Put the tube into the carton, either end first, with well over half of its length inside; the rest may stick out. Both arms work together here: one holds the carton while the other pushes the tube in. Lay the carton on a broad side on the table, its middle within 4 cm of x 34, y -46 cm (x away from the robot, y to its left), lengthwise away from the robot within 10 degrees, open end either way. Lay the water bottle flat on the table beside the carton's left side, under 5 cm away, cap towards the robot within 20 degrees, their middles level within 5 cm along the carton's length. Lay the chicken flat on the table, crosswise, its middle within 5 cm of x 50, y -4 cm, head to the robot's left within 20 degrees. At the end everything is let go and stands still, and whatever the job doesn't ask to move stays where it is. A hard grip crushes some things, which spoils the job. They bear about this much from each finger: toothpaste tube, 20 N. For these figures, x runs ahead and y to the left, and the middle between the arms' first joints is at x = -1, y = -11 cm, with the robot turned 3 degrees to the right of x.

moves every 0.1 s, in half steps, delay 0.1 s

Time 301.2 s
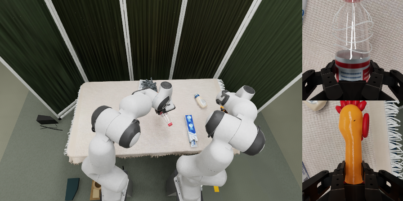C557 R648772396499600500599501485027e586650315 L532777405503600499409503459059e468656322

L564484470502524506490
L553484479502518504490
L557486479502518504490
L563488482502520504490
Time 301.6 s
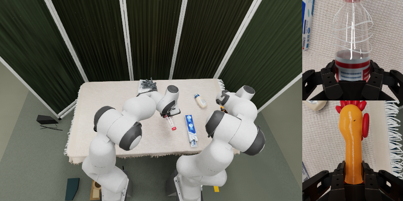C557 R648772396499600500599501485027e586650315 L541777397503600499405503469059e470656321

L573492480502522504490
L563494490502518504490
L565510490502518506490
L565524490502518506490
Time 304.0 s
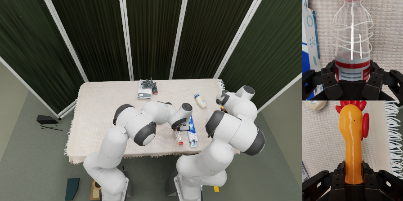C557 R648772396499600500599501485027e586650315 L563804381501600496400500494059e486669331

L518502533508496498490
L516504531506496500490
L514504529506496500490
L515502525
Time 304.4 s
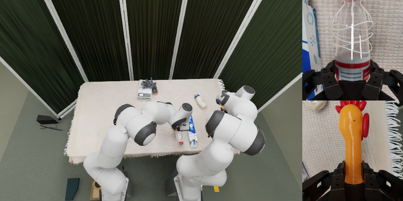C557 R648772396499600500599501485027e586650315 L564804382501600498400501493059e486670332

L511502519
L507500510
hold
hold
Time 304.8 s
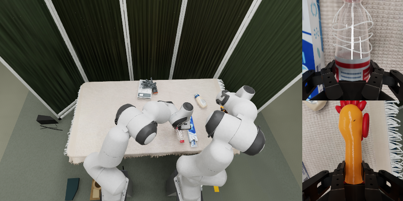C557 R648772396499600500599501485027e586650315 L566805386501600500400501492059e487672333

L496498496
L496498496
L494498496
L494498498
L494498498
L494498498
L494498496
L496498496
L496498496
L496498496
L496498496
L496498496
L496498496
L496498496
L496498496
L496498498500500500514
L496498498500500500512
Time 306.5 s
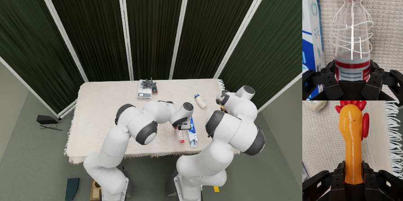C557 R648772396499600500599501485027e586650315 L566805385501600500400501492059e488672333

L498498498500500500512
L500498500500500500506
L502496502
L502498502
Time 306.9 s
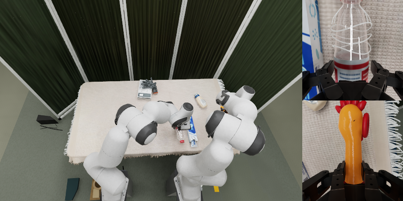C557 R648772396499600500599501485027e586650315 L565805385501600499400501492071e487671333

hold
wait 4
L502470502
L502440502
L502426502
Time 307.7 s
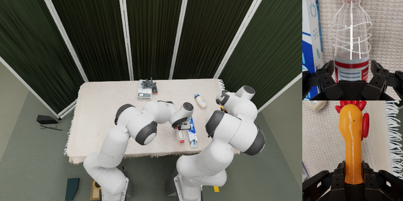C557 R648772396499600500599501485027e586650315 L565804385500600500400500492071e487671332

L500408500
L498402496
L494400494
L494426492
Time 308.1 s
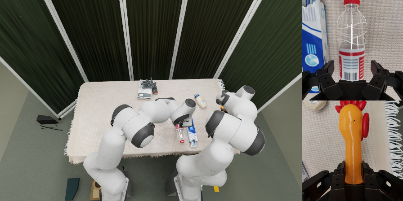C557 R648772396499600500599501485027e586650315 L565791386499600501400499492071e483665328

R476500503500492500490 L471438488496496496500
R452500505500486500490 L449448483494494496500
R427500508500478500490 L427450478494492496500
R434498504500482500490 L439460481496496498500
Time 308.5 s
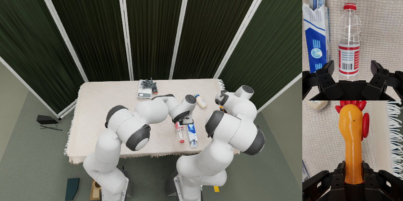C557 R646773397500600499599500487027e585650315 L562781386500600501401500488071e479660323

R424494502502478500490 L429468478496494498500
R418490499502476500490 L423476474496494496500
R404490499504472500490 L411482471496490496500
R418490497504476500490 L427488478496494496500
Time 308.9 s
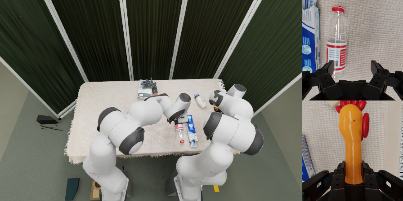C557 R636773399500600498600500497027e583649313 L551776384499600501402499483071e472655317

R414490499504474500490 L425488480498492494500
R414490497504470500490 L423488482500492494500
R406492499504468500490 L415490481500490492500
R422492498504472500490 L433490486502494492500
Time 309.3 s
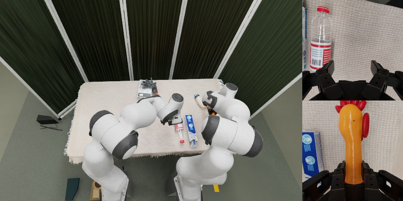C557 R623773400500600498600500509027e580648310 L539774381497600499403497477071e466651312

R418492497504472500490 L429490488502492492500
R416492497504470502490 L425490488502492492500
R408492499504466502490 L417490487503490490500
R424492498504472502490 L432492492505494490500
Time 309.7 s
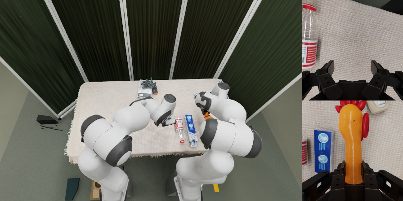C557 R611773401500600498598500521027e578647307 L527773378497600498404496471071e461648305

R420494497504472500490 L428490492505492490500
R418494499504470500490 L426490490504492492500
R408494499504466500490 L419490487504490492500
R424494498504472502490 L434490492504494492500
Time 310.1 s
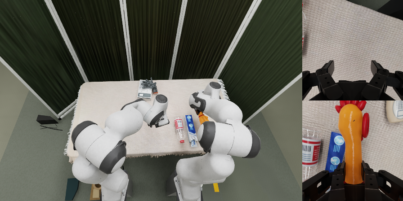C557 R599773402500600498594500533027e576647306 L515772376497600498407496465071e456646298

R422492498504472502490 L430490492505492490500
R420492497504470502490 L426488492505492490500
R410494501504466502490 L416488489504490492500
R424494500502472502490 L432490494506494492500
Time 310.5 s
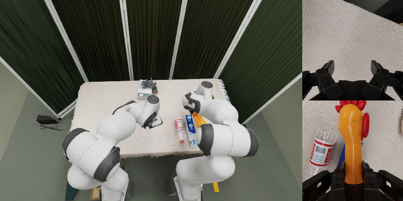C557 R587773403501600498589500545027e574646305 L504771374497600498409497459071e451646291

R420494499502472502490 L430490492506492492500
R418494499502470502490 L426488490504492492500
R410494501502468502490 L416488489504490492500
R426494500502474504490 L432488492504494492500
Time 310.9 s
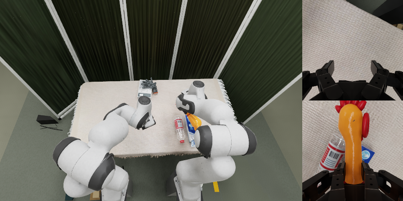C557 R575773404501600498583500556027e573646305 L492770372498600498412497453071e447646284

R422494502502472504490 L428488492504492494500
R420494503502470504490 L424486490504492494500
R407494507502468504490 L413486487502492496500
R423494510502474504490 L426488490502494496500
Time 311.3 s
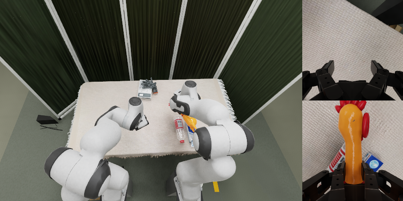C557 R564773404502600499575499566027e571646305 L482769371500600499415499447071e443646277

R417496513502474504490 L420486489502494498500
R415498515500472504490 L416486489504494498500
R405500519500468504490 L407484487504492500500
R421502518500474504490 L424486490504494498500
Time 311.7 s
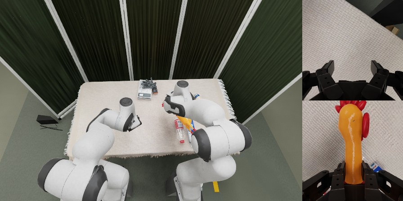C557 R552772405502600500566498575027e569647305 L470768369500600499418499442071e441648270

R417502517498472506490 L422486490502494498500
R415502517498472506490 L419486487502494498500
R405502519498468504490 L407486487502492498500
R419502515498474504490 L422488492504494498500
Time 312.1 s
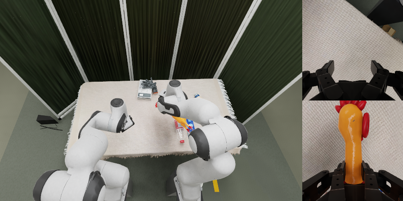C557 R541772406502600501556498583027e567647308 L458767367500600498422499437071e440650263

R415502515496474504490 L420488489504494498500
R413502517496472504490 L418486489504494500500
R405500519496468504490 L407486487502492500500
R421500516496472504490 L424488490
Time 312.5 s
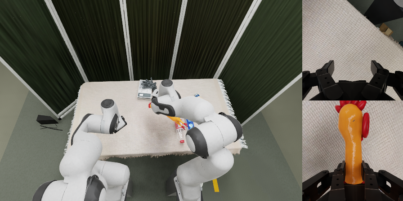C557 R528772407502600502546498589027e564648311 L447766365500600499426499432071e441652258

R419502513494472502490 L420488489502494498500
R415502513494470502490 L418488489502494498500
R407500515494468500490 L406488489502492500500
R423500514494472500490 L422488492502494500500
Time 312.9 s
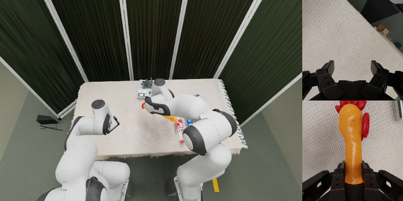C557 R516772409500600502534498594027e561649315 L435765363500600499431499428071e442653254

R421500514494472500490 L418486491502494500500
R417502515496470500490 L414486491502494500500
R409500517496466498490 L404484491502492500500
R425502514496472498490 L418484493502494498500
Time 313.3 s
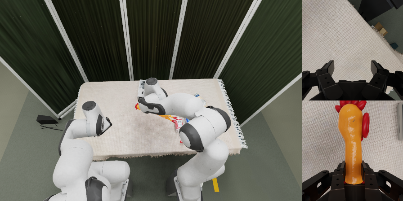C557 R504772410500600502523498597027e558651319 L424765360500600499435499424071e444654253

R419504513494472498490 L444484499
R417506515494470500490 L468486504
R407508517494466500490 L482488507
R423508516494472500490 L485490509
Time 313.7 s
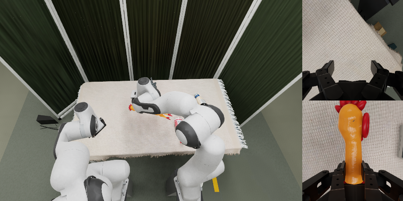C557 R493772411500600502510498599027e555654324 L417764359501600500438501421071e446654252

R423522516496472498490 L486490507
R423534516496472498490 L488492507
R417546517496470498490 L490496505
R431538514494476500490 L492500502
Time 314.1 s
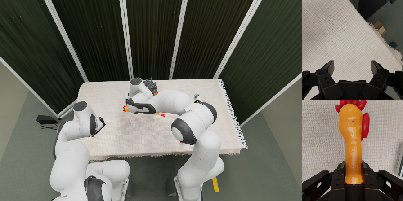C557 R482775412501600502498498600027e550658330 L416762359501600501437501423071e446654252

R441552515494478500490 L496504500
R449566517496482500490 L498504500
R453578517496482500490 Le490500499
R459566516498484502490 Le488502497
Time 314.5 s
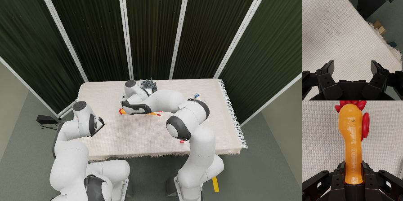C557 R474783412502600501490499599027e546663336 L415763359501600500436500423071e445654253

R465566514498488504490
R473558515500490504490 L508498504
R479552515500492502490 L508498504
R481546515500492502490 L508498502
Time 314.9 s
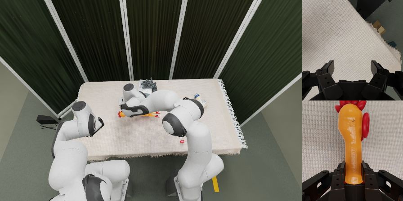C557 R471793412502600500486500599027e543669341 L415763359501600500436500423071e445654253

R483530515500494502490 L504498502
R485524515
R487520513
R489520513
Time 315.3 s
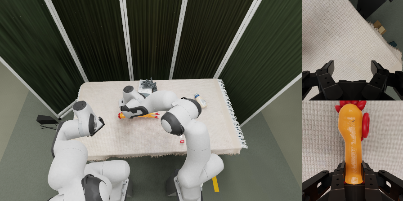C557 R470799412502600499485501599027e541672344 L415763360501600500436501423071e444654253

R491518514
R491518514
R491520514
R491524514
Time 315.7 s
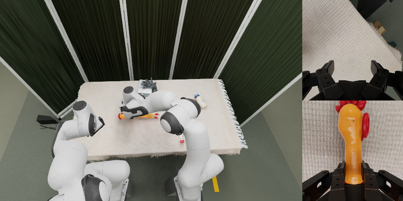C557 R470801412501600499484501599027e541673344 L415763360501600500436501423071e444654253

R491522514
R493520514
R493516514
R495514514
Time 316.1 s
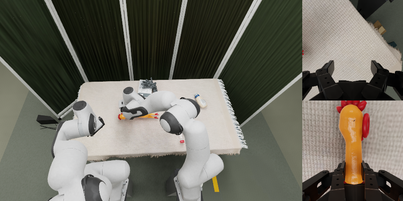C557 R469802412501600499484501599027e540673345 L415762360501600500436501423071e444654253

R495512514
R495512514
R495510512
R497508512
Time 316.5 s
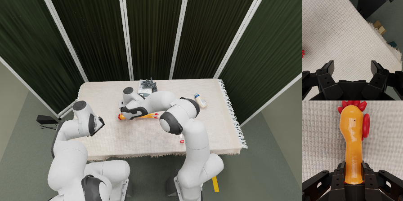C557 R469803413501600499484501599027e540674345 L415762360501600500436501423071e444654253

R497504510
R498500506
R500498506
hold
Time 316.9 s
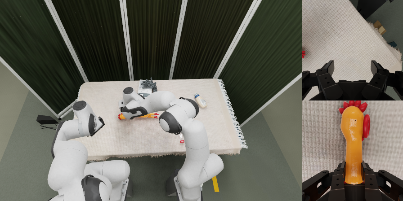C557 R469804414501600500484501599027e540675346 L415762360501600500436501423071e444654253

hold
hold
hold
hold
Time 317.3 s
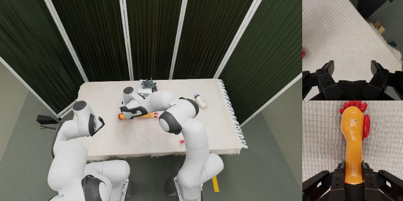C557 R469804414501600500483500599027e540675346 L415762360501600500436501423071e444654253

hold
R500498496
R500498496
R500498496
R500498496
R500498496
R500498496
R500498496
R500498496
R500498496
R500498496500500500532
R500498496500500500532
R500498496500500500532
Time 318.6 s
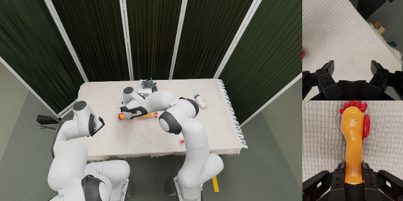C557 R469804414501600500483500599031e540675346 L415762360501600500436501423071e444654253

R500498496500500500523
R500498496500500500514
R500498498500500500506
hold
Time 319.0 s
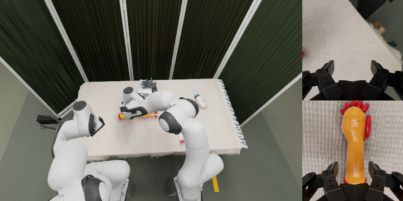C557 R469804414501600500483500599058e540675346 L415762360501600500436501423071e444654253

hold
hold
hold
hold
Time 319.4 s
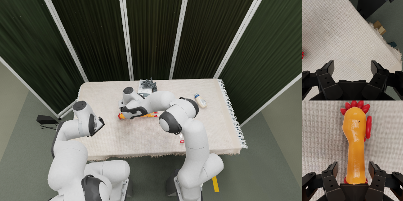C557 R469804414501600500483500599058e540675346 L415762360501600500436501423071e444654253

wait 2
R502468498
R502440498
R504404498
R506378494
R510364493
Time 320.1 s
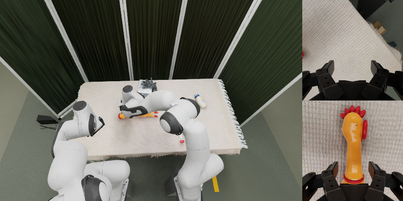C557 R468797415500600502482498598058e541672344 L415762360501600500436501423071e444654253

R511360491
R509402488494502500500
R505444486492500502500
R503482488492500502500
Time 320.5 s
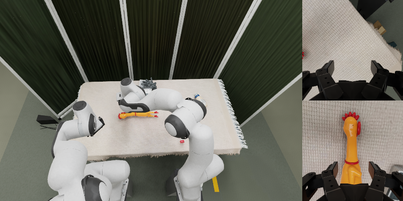C557 R469778415502600504483496598058e545665337 L415762360501600500436501423071e444654253

R501506488490500503500
R501512488490500503500
R501510490490500503500
R498506494492500502500
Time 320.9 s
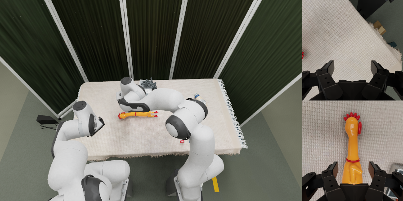C557 R469776414501600503483498599058e545664336 L415762360501600500436501423071e444654253

R498504498
R496500500
R494498502
R494498504
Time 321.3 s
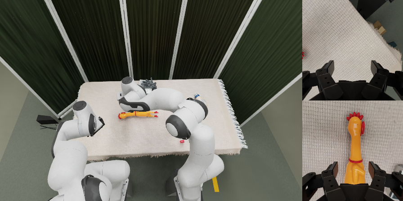C557 R470777413501600500483500599058e546664337 L415762360501600500436501423071e444654253

R496498506
R496498506
R498500504
hold
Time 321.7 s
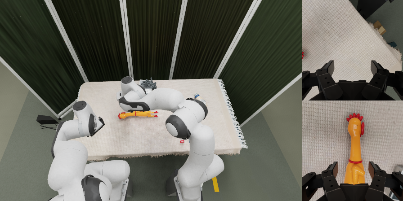C557 R469777414501600500483501599058e546664337 L415762360501600500436501423071e444654253

hold
hold
hold
hold
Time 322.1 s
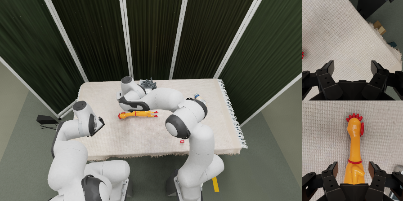C557 R469777414501600499483501599058e545664337 L415762360501600500436501423071e444654253

hold
hold
hold
hold
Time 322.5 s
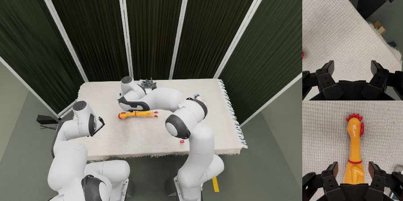C557 R469777414501600499483501599058e545664337 L415762360501600500436501423071e444654253

hold
hold
hold
hold
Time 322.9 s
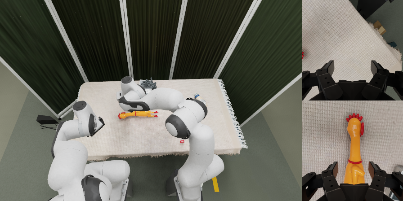C557 R469777414501600499483501599058e545664337 L415762360501600500436501423071e444654253

hold
hold
hold
hold
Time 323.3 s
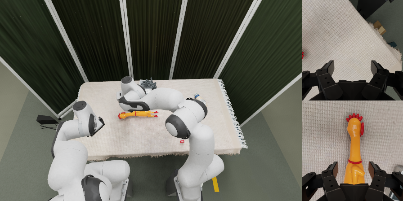C557 R469777414501600499483501599058e545664337 L415762360501600500436501423071e444654253

done
